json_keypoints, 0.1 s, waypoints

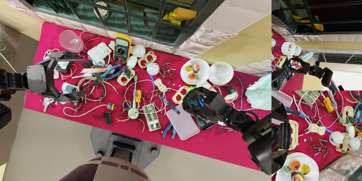R 334 -223 82, 20 46 -87, 92 -40 0, 67. L 314 161 301, 37 -92 -10, -93 -37 1, 92. Camera 307 1 760, -1 2 -100, 25 -97 -2
{"right": {"points": [310.3, -278.1, 186.2, 294.2, -205.8, 82.2, 374.1, -240.8, 82.1]}, "left": {"points": [269.8, 271.9, 313.6, 261.6, 140.2, 301.9, 366.1, 181.8, 300.9]}}

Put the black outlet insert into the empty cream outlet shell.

{"right": {"points": [310.4, -286.0, 186.0, 314.0, -222.9, 81.4, 356.3, -242.3, 81.5]}, "left": {"points": [269.5, 272.4, 312.4, 261.5, 140.7, 301.1, 365.8, 182.3, 299.8]}}
